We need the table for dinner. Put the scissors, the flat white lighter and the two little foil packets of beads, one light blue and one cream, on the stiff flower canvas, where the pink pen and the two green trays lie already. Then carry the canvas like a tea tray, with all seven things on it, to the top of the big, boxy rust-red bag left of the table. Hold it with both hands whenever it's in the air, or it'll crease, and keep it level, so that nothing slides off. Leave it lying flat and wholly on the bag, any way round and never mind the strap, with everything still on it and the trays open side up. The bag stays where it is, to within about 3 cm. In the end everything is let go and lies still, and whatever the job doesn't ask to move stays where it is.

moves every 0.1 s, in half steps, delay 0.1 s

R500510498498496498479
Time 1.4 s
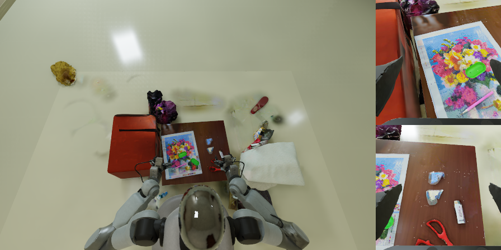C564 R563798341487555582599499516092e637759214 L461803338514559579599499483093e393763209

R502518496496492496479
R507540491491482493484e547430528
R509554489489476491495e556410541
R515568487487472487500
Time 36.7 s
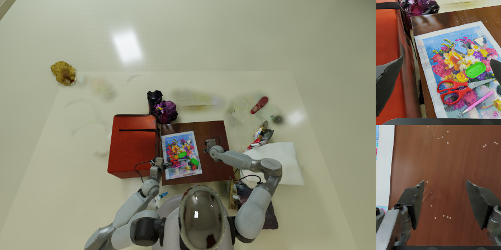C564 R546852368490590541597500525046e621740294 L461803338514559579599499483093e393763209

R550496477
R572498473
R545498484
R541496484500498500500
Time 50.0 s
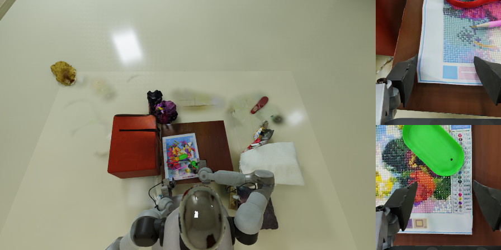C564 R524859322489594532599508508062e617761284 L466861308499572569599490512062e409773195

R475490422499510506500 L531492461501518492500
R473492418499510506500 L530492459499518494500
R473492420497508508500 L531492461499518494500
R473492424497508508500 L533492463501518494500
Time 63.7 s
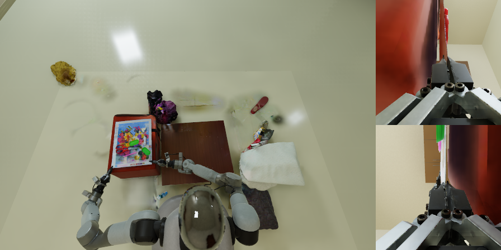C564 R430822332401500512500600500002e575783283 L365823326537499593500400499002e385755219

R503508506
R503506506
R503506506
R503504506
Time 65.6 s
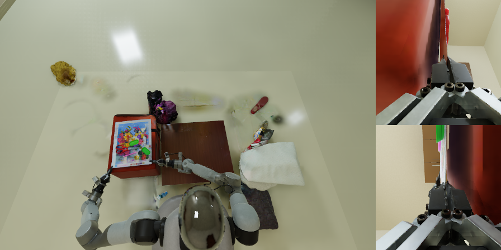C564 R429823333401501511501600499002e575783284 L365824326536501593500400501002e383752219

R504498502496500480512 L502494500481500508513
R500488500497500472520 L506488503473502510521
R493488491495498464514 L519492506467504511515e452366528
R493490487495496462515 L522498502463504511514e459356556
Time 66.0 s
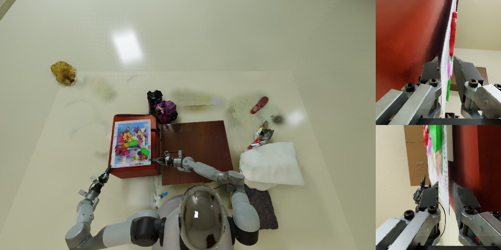C564 R430824335403519512519598496017e579780286 L362823326534519592507402517020e378737219

R497492486497496464509 L526506498463506511508
R505494486497496464505 L523516484463504509500
R515498485497496464500 L512516477463502511500
R529498485498496480500 L508516457474504506500
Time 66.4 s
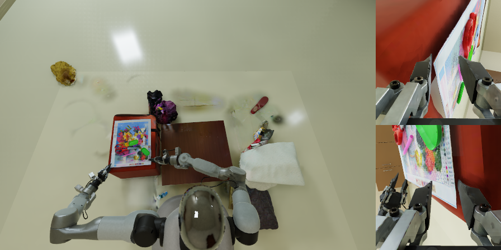C564 R431824334412546510545589493028e581775291 L362823326531544584516410541030e373710235

R539496484 L497510446490502501500
R555492485 L486496439e502490498
R550478479 L483482445e502482502
R532478481 L491486463
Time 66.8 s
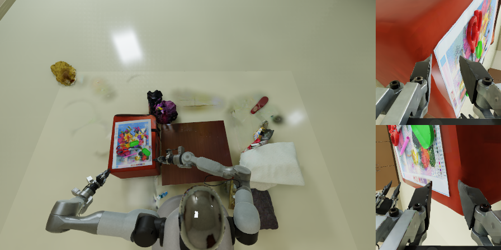C564 R441823333415551510551586493029e588772292 L361823316531551580519414548030e374701243

R526450482 L495458468
R530420481 L493424465
R517432490 L494446476
R499472488 L505490488
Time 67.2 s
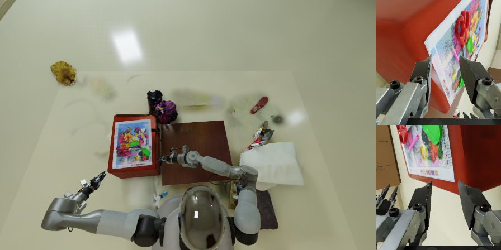C564 R448813332415551510551586493029e596769292 L358813310531551580520414547030e376693245

R495500486 L510504495
R497502488 L506504497
R497502488 L506504497
R497502488 L506504497
R497500488 L506502497
R497500488 L506502497
R497500488 L506502497
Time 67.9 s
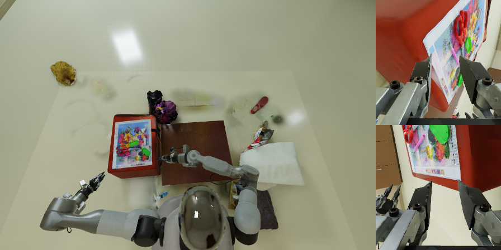C564 R448811332414551510550586493029e597769292 L358812309531551580519414548030e376692245

R497502490 L504502498
R497502490 L504502498
R497502490 L504502498
R497502492 L504502498
R497502492 L504502498
R497500494
R497500494
R497500494
R497500494
R500500496
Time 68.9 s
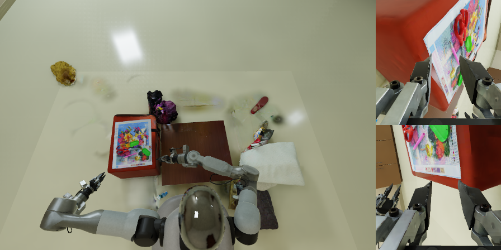C564 R447811331414551509550586493029e597769292 L358812309531551580518414548030e376692245

hold
hold
hold
hold
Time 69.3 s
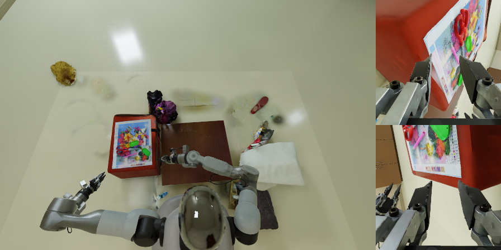C564 R447811331414551509550586493029e597769292 L358812309531551580518414548030e376692245

hold
hold
hold
hold
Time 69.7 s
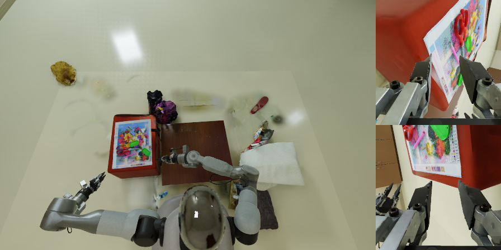C564 R447811331414551509550586493029e597769292 L358812309532551580518414548030e376692245

hold
hold
hold
hold
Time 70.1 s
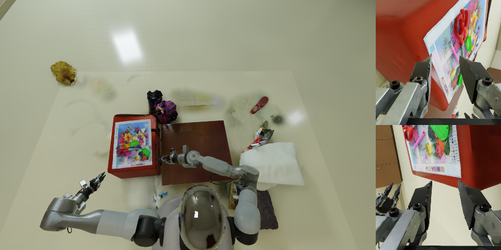C564 R447811331414551509550586493029e597769292 L358812309532551580518414548030e376692245

hold
hold
hold
hold
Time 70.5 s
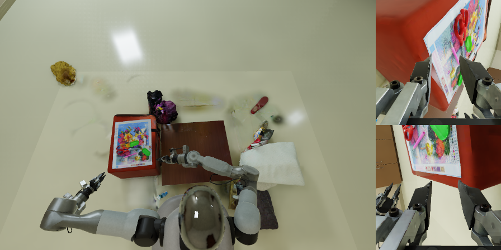C564 R447811331414551509550586493029e597769292 L358812309532551580518414548030e376692245

done
